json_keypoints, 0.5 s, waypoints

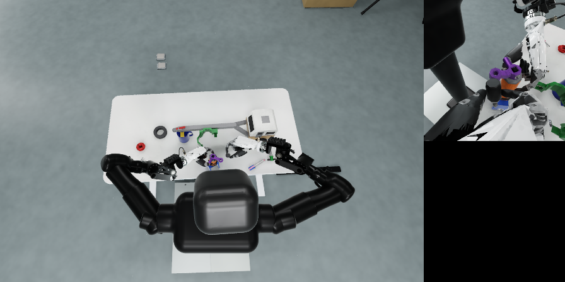R 287 -67 250, -42 68 -61, 81 58 9, 20, tips -17 121 198, -18 161 214, -29 117 165, -49 121 160, -70 124 156. L 290 8 157, -22 -84 -50, 97 -26 1, 39, tips 19 100 206, 21 169 209, 30 114 158, 51 119 153, 72 125 149. Camera 2 26 1207, 35 -1 -94, 0 -100 1
{"right": {"points": [336.6, -148.3, 322.7, 270.4, -78.7, 248.0, 302.9, -55.6, 251.5], "thumb": [-17.3, 121.2, 198.1], "index": [-17.8, 160.7, 214.2], "middle": [-28.7, 117.2, 164.8], "ring": [-49.4, 121.1, 159.9], "little": [-69.8, 124.1, 155.5]}, "left": {"points": [316.3, 108.8, 217.0, 318.6, 0.7, 157.1, 261.4, 15.8, 156.8], "thumb": [19.3, 99.9, 206.4], "index": [20.7, 169.4, 209.0], "middle": [30.2, 114.3, 157.6], "ring": [51.0, 119.3, 153.0], "little": [71.7, 124.6, 148.8]}}

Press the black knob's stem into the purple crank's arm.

{"right": {"points": [327.1, -136.4, 329.8, 259.5, -43.1, 294.7, 276.6, -32.8, 295.0], "thumb": [-17.2, 120.6, 198.3], "index": [-17.7, 161.3, 214.2]}, "left": {"points": [316.1, 108.7, 217.1, 299.5, 5.7, 157.0, 280.1, 10.8, 157.0], "thumb": [19.2, 99.2, 206.4], "index": [20.7, 169.8, 209.0], "middle": [30.1, 114.3, 157.4]}}
